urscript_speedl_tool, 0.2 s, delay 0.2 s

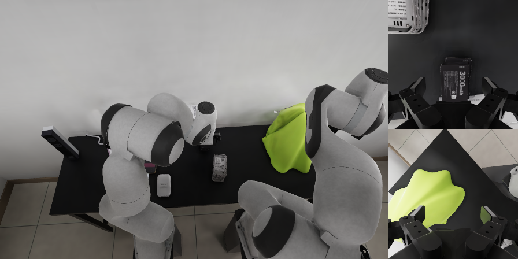R 472 778 436, 2 100 2, -66 3 -75, 85. L 35 1068 573, 1 100 7, -100 1 4, 85. Camera 1129, -2 85 52, 100 2 0

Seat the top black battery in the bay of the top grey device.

speedl(in_tool([-0.002, 0.001, -0.001, 0.00, 0.00, 0.00]), a=5) # right
rq_move(0) # right
speedl(in_tool([0.000, 0.000, 0.002, 0.00, 0.00, 0.00]), a=5) # left
rq_move(0) # left
